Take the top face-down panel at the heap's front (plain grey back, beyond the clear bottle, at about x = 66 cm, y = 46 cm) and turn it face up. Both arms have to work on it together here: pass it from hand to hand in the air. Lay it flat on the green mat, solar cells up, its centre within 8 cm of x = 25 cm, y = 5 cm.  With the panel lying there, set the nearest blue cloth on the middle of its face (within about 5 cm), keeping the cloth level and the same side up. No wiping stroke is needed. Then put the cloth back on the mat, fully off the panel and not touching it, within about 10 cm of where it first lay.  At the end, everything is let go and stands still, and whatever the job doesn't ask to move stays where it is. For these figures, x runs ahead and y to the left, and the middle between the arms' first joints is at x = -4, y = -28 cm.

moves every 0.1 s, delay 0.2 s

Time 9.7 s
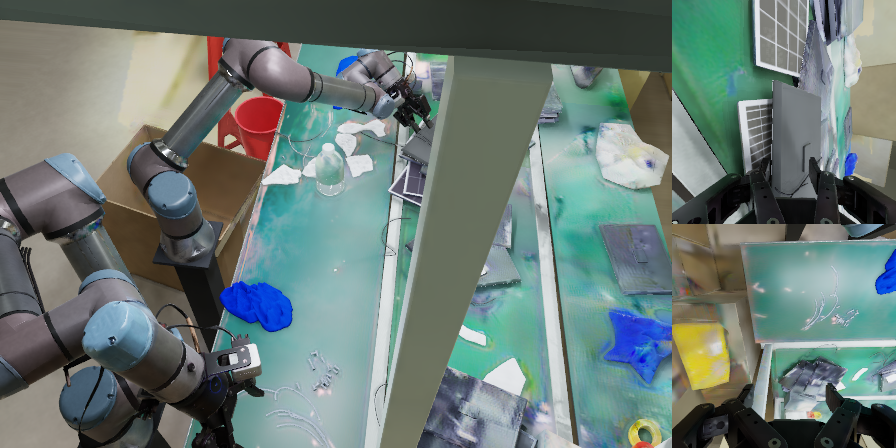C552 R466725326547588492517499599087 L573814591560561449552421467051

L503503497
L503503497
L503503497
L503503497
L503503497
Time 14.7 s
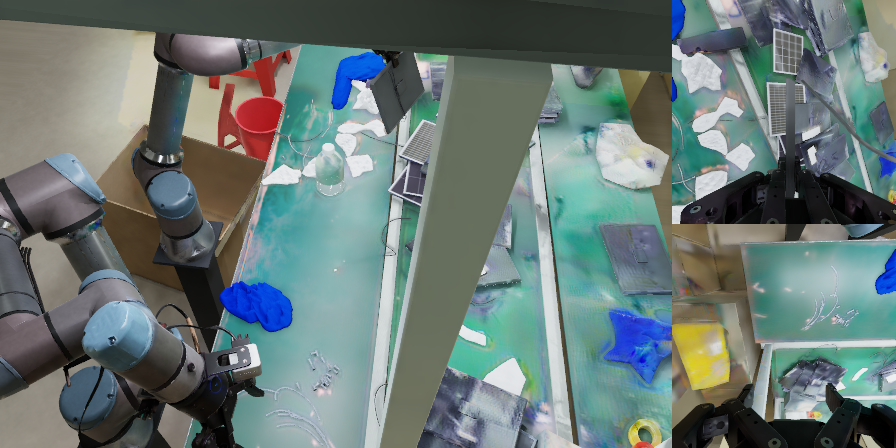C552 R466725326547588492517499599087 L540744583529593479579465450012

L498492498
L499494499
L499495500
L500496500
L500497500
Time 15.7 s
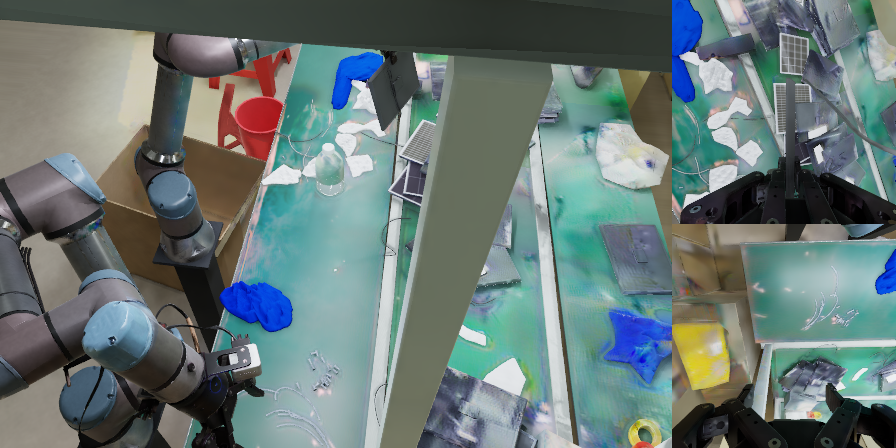C552 R466725326547588492517499599087 L539741582526595483580470449012

L499506492498500502490
L496518470496501508490
L490536436492502518490
L478554398489504530490
L479546409491504527490
L463554386491505536490
L443555369493507544490
L449544392495506537490
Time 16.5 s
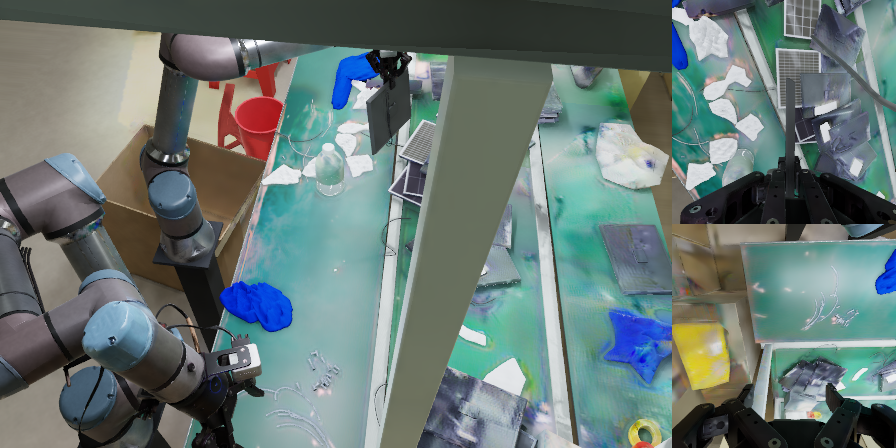C552 R466725326547588492517499599087 L535753560504596474584482449012

L429542380498507545490
L444528414500506534490
L425525404503508541490
L410518402507510546490
L424512422507508538490
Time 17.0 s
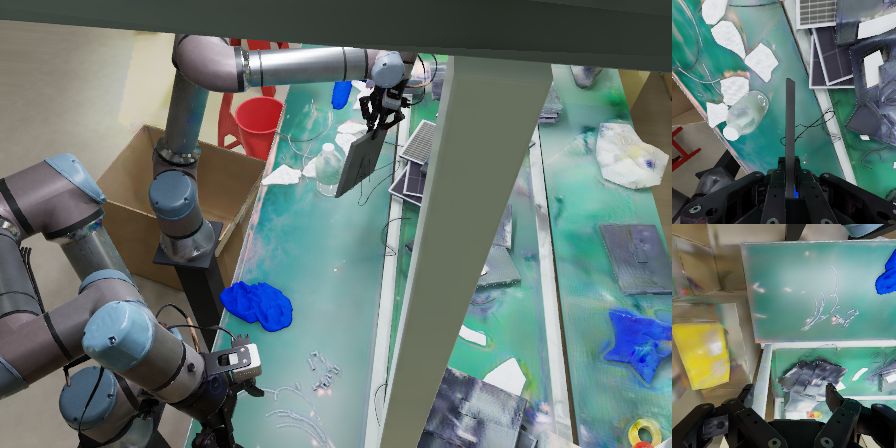C552 R466725326547588492517499599087 L520765526464588469581514444012

L416504425511510541490
L417496435514510539490
L421492444515511537490
L435490457513509530490
L455492473509507520490
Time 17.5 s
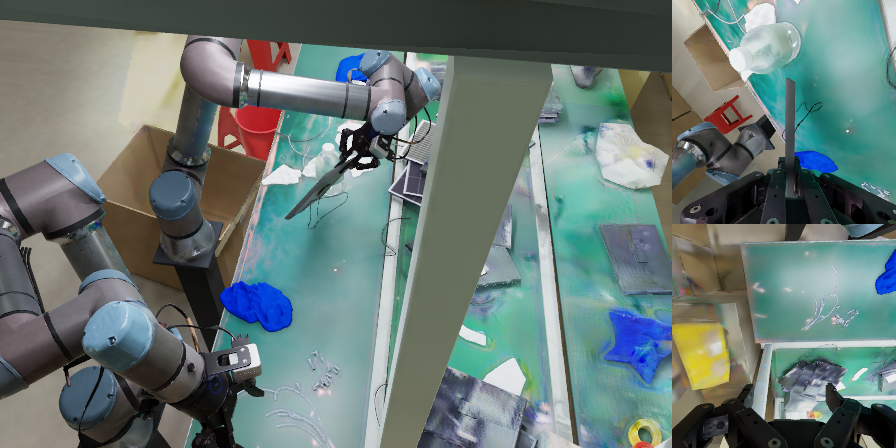C552 R466725326547588492517499599087 L496768501428567481562550439012

L473494485506504512490
L485496493503502506490
L492498497502501503490
L496499499
L497500500
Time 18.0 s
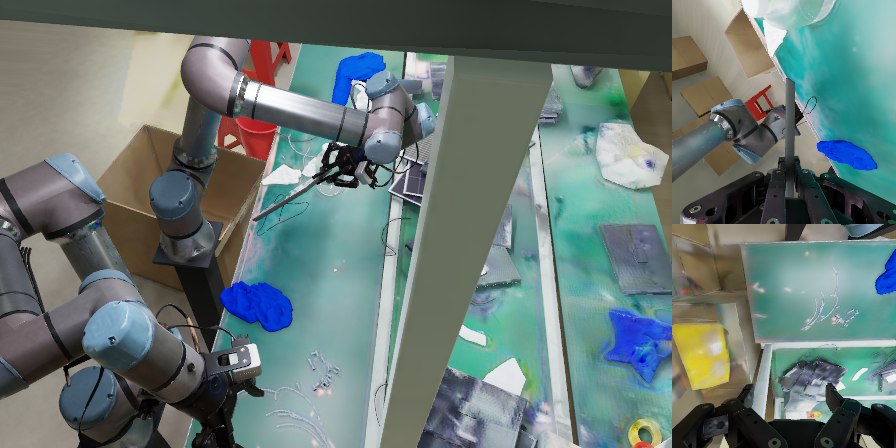C552 R466725326547588492517499599087 L486766493417555489549563440012

hold
hold
hold
hold
R503501502
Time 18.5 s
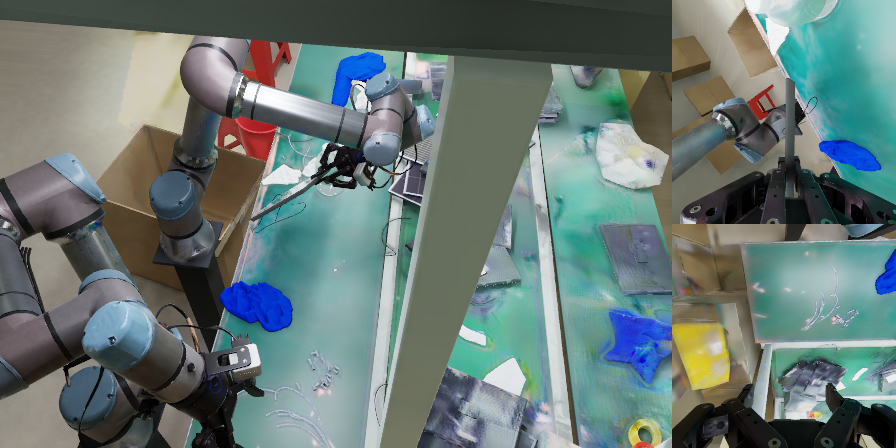C552 R466725326547588492517499599087 L485766493416554490549564441012

R513503508501498498500
R528507519503495495500
R545513534506492493500
R562519554509489490500
R574525577512486488500
R580530603515483487500
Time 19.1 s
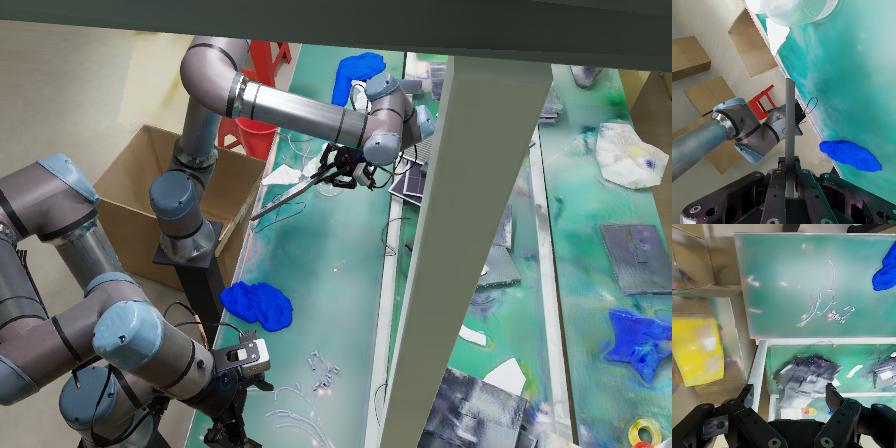C552 R474727331551586497513496599087 L485766493416554490548564441012

R562525588512486490500
R558528609515483491500
R549531632518481491500
R536525610515484494500
R526529635518481494500
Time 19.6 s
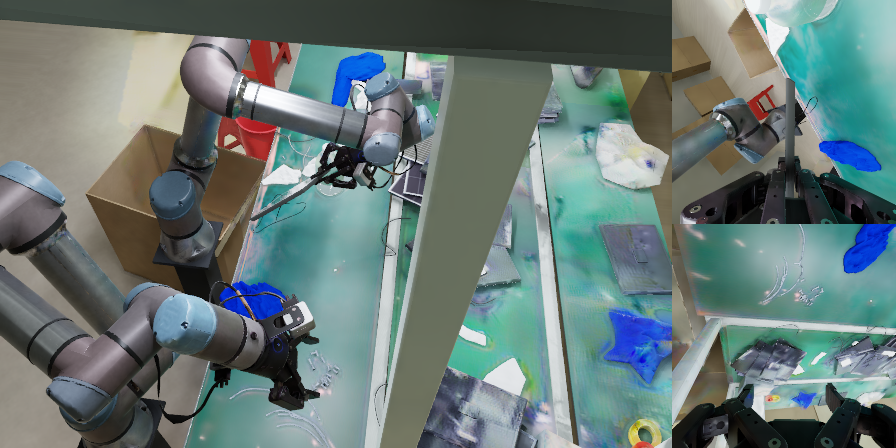C552 R494734359559579518496481598087 L485766493416554490549564441012

R515522602514486496500
R504526627517482497500
R488530648520479499500
R486525624516482500500
R469528640518480502500
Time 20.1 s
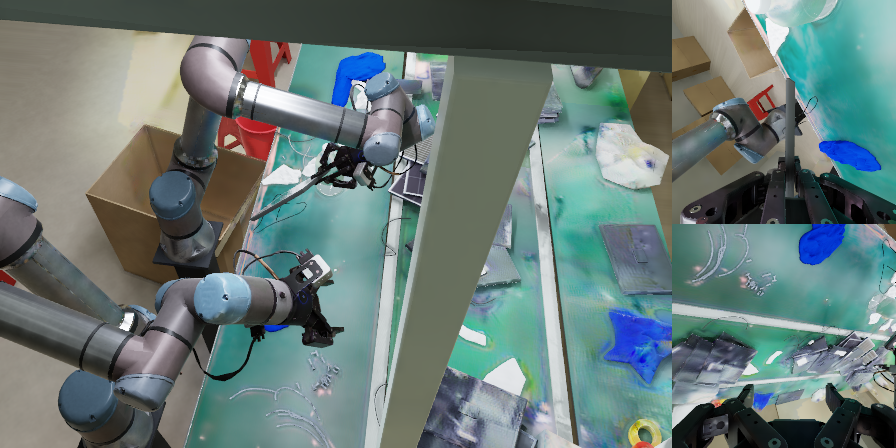C552 R499742396557571541477465591087 L485766493417554490549564441012

R472521602513485502500
R456523615515483503500
R441524621516481505500
R449519597513484504500
R438520598514483505500
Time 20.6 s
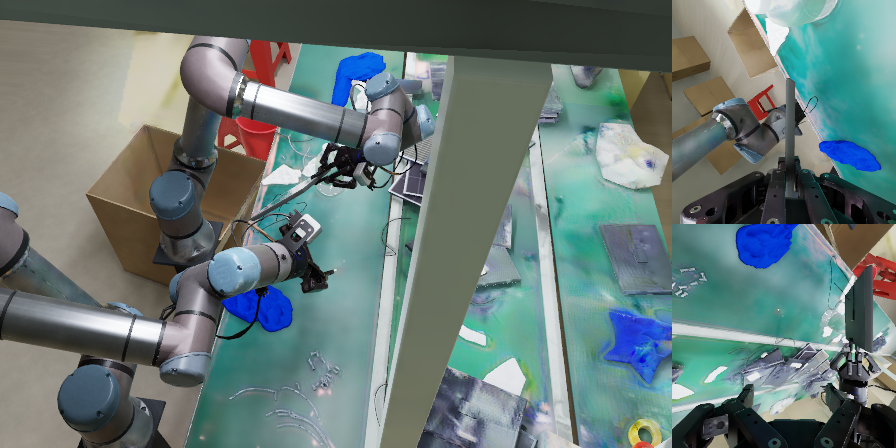C552 R489749433546563562462450578087 L485766493417554490549564441012

R435519589513484506500
R435517580511485506500
R445514563509488505500
R461509542506491504500
R476506524503495502500
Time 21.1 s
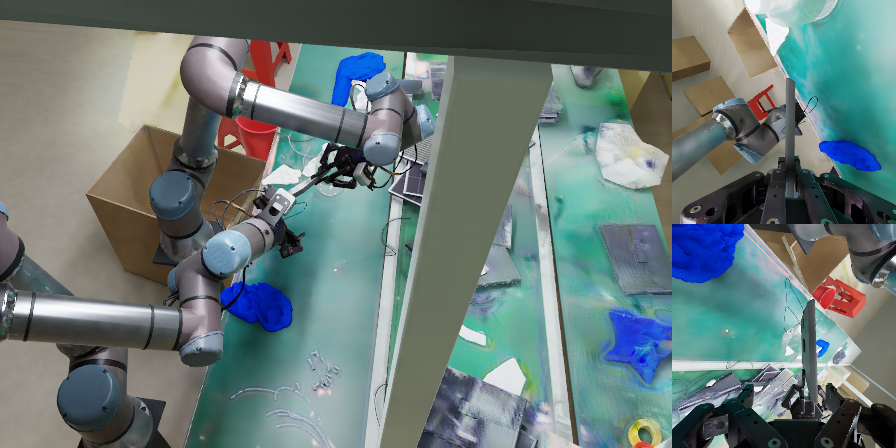C552 R470755460531556577453439564087 L485766493417554490549564441012

R487503512502497501500
R494502506
R497501503
R498501502
hold
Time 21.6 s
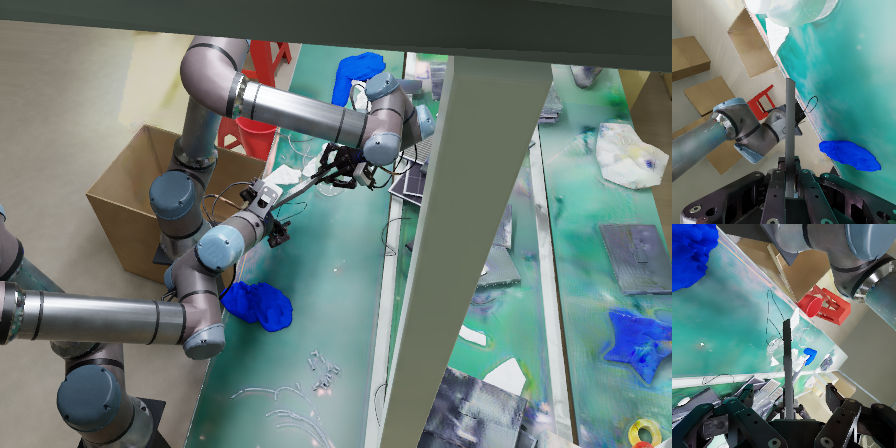C552 R464756466526554580452436560087 L485766493417554490549564441012

hold
hold
hold
hold
R502503503500500500460
R504505506500500500460
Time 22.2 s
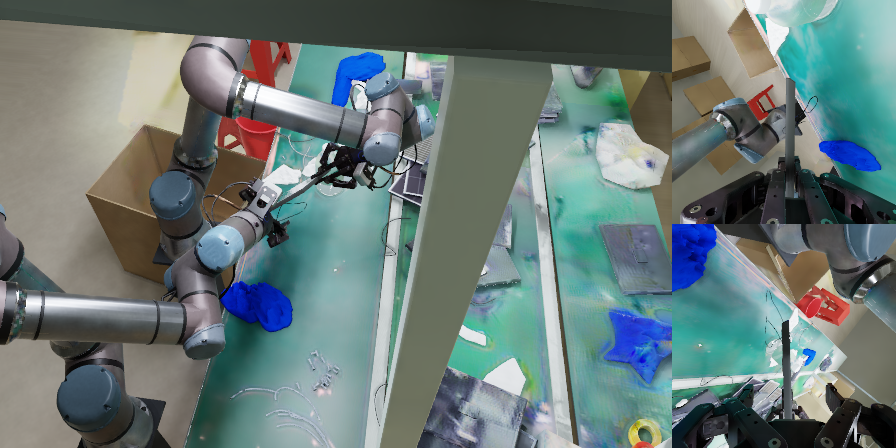C552 R464756466526554580452436559087 L485766493417554490549564441012

R505508509500500500460
R505508511
R506507511500500500464
R505507511500500500481
R505506510
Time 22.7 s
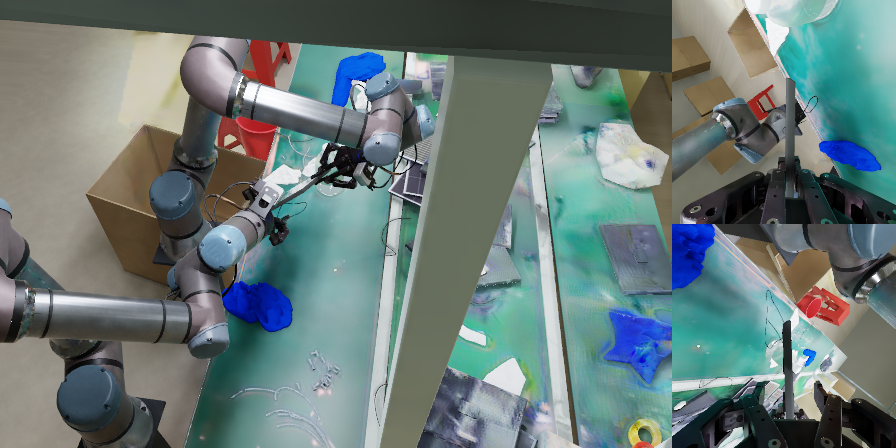C552 R464759468526554580452435559048 L485766493417554490549564441012

R505505509
R505505509
R504504508
R504503507
R504503506
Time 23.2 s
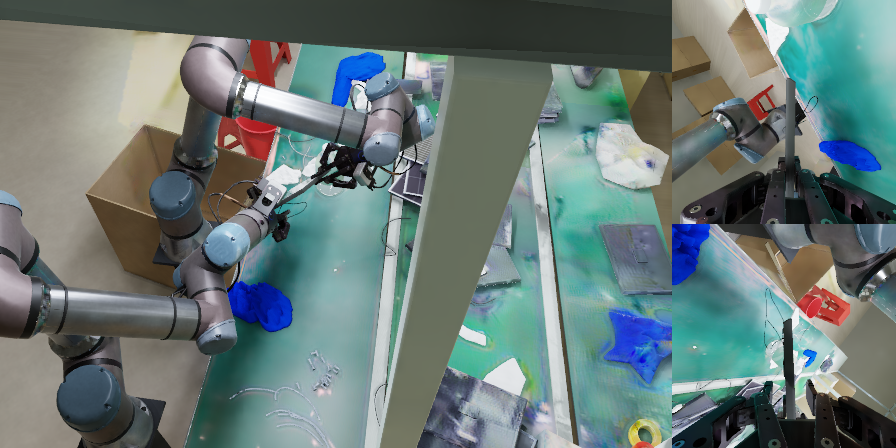C552 R465761471525554580452435559044 L485766493417554490549564441012

R503502505
R503502505
R503502504
R503502504
R503502504
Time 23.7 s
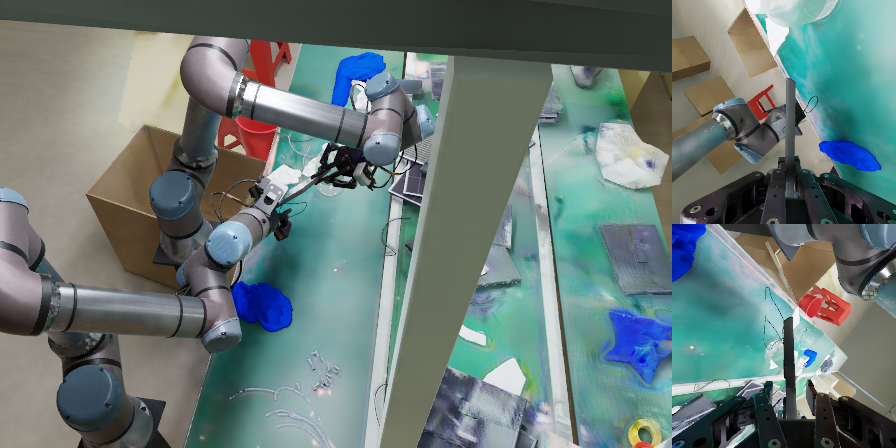C552 R466762473525554580452435559044 L485766493417554490549564441012

R503501504
R503501504
R503501504
R502501503
R502501503
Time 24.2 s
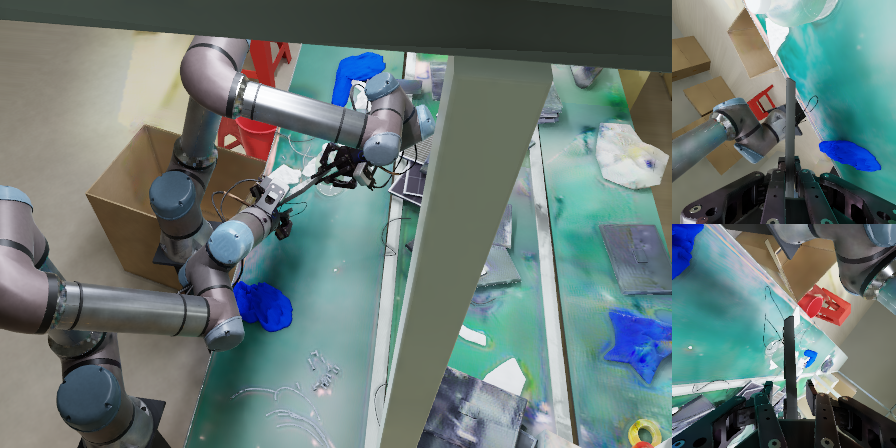C552 R467763474525554580452435559044 L485766493417554490549564441012

R502501503
R502501503
R503501503
R503501503
R502500503500500500460
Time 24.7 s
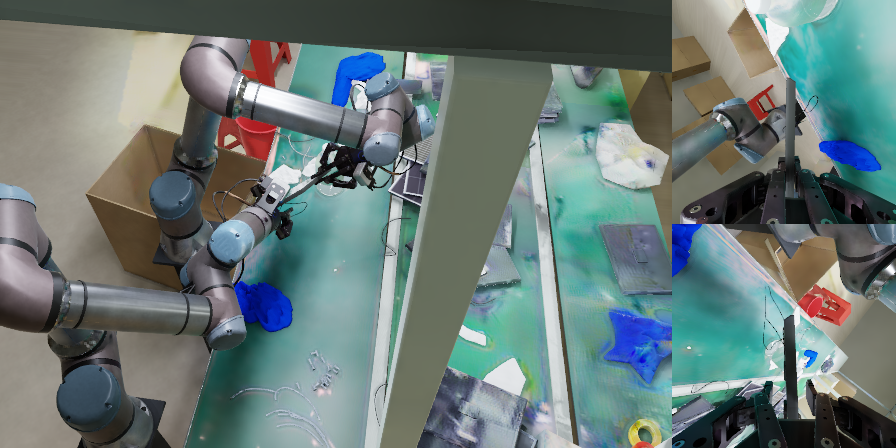C552 R467763475525554580452435559044 L485766493417554490549564441012

R502500502500500500460
R502499501500500500460
hold
R501499500500500499464
R501499500500500499480
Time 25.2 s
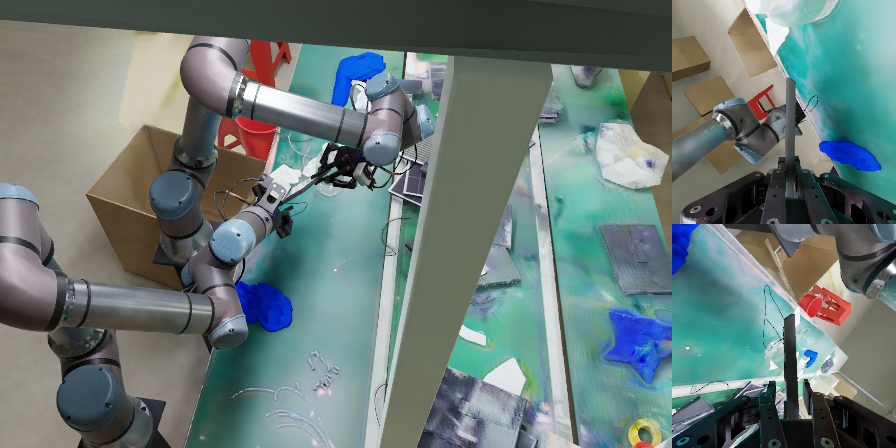C552 R467764475525554580452435559020 L485766493417554490549564441012

R501499500500500499488
R501499500500500499488
R501499500500500500488
hold
hold
